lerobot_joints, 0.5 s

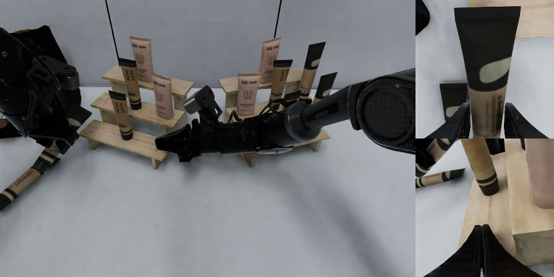R joints 24 145 -89 -75 -53 56, 435 68 54, 17 94 -29, 91 -26 -31, 0. L joints -9 110 -69 8 38 10, 406 253 82, 28 2 -96, -41 -90 -14, 28. Camera 29 -13 439, 74 -2 -68, -1 -100 1
{"right_j1.pos": 24.4, "right_j2.pos": 144.9, "right_j3.pos": -88.9, "right_j4.pos": -74.6, "right_j5.pos": -52.7, "right_j6.pos": 55.7, "right_grip.pos": 0, "left_j1.pos": -8.9, "left_j2.pos": 109.6, "left_j3.pos": -69.1, "left_j4.pos": 8.4, "left_j5.pos": 38.3, "left_j6.pos": 10.1, "left_grip.pos": 28}

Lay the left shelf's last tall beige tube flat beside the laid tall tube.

{"right_j1.pos": 24.4, "right_j2.pos": 145.5, "right_j3.pos": -88.6, "right_j4.pos": -75.2, "right_j5.pos": -51.1, "right_j6.pos": 55.6, "right_grip.pos": 0, "left_j1.pos": -1.8, "left_j2.pos": 122.8, "left_j3.pos": -80.8, "left_j4.pos": -2.1, "left_j5.pos": 64.9, "left_j6.pos": 21.8, "left_grip.pos": 0}
